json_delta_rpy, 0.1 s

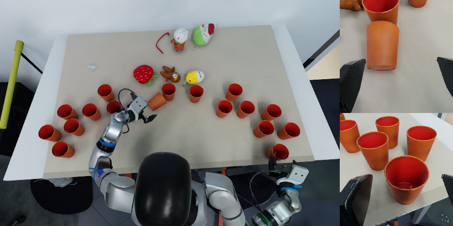R 76 -450 105, 87 -34 -35, -36 -93 0, 82. L 345 64 97, 48 -66 -58, -83 -56 -4, 81. Camera 2 1 872, 38 -3 -93, -9 -100 0

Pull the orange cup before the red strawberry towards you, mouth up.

{"left": {"position": {"x": 11.1, "y": -8.6, "z": 3.0}, "rotation": {"roll": 5.9, "pitch": 0.5, "yaw": 0.5}, "grip": 1.00}}
